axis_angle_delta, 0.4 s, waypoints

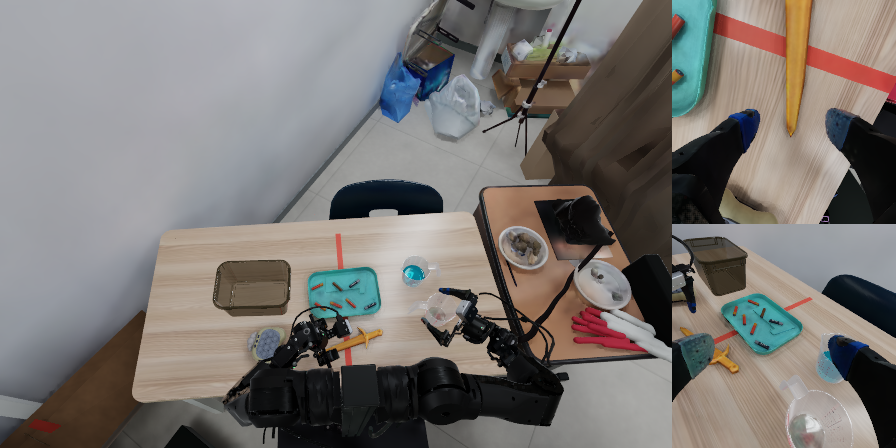R 253 -240 223, 62 76 -20, 78 -62 8, 93. L 197 51 65, 12 -31 -95, -95 -32 -1, 55. Camera -109 45 1244, 53 -2 -85, -4 -100 0

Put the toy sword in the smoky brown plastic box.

right position: 0.0 0.0 0.1; rotation: 0.39 -0.53 -0.75 0.4
left position: -0.1 -0.2 -1.2; rotation: 0.31 0.33 -0.89 0.6; gripper: 5.5
